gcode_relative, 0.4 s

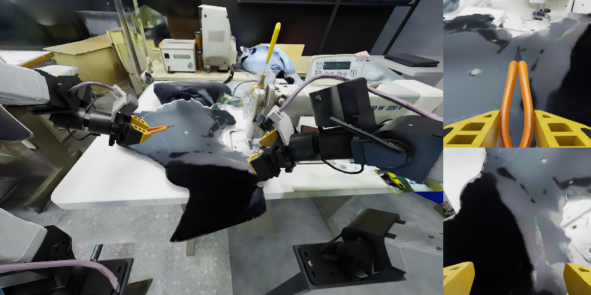R 209 -114 153, 52 64 -57, 81 -59 8, 67. L 332 194 135, 30 -81 -50, -95 -32 -5, 24. Camera -74 2 428, 74 -7 -67, -7 -100 2

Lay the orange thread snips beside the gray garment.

T1 G91 G1 X17.2 Y-62.5 Z-18.0 A1.6 B-2.4 C-21.3 S94.0
T2 G91 G1 X35.0 Y85.3 Z-17.0 A0.2 B0.3 C22.7 S19.2
